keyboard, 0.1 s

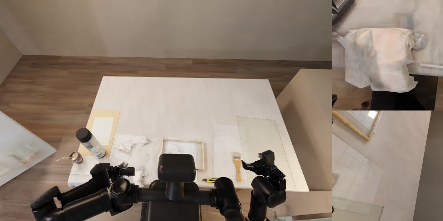R 466 1013 340, -27 59 76, 94 -1 34, 107. L -300 1220 268, 17 99 3, 7 1 -100, 107. Camera 1270, -1 83 55, 100 1 0

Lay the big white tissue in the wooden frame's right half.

L> a1 f11 x1
